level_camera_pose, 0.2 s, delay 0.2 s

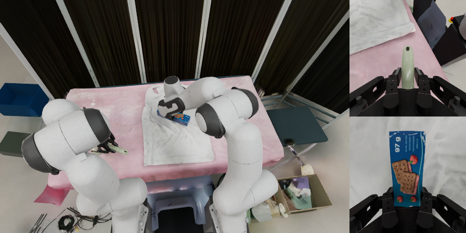R -17 1071 726, 3 100 2, -42 3 -91, 43. L -354 1038 487, 53 84 -13, -24 -1 -97, 28. Camera 1142, -1 83 56, 100 1 0
R496768431503600502458503409043 L411760372553584487476499403028

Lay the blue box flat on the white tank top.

R494774433500600500460500408003 L419774370553584488478500403000
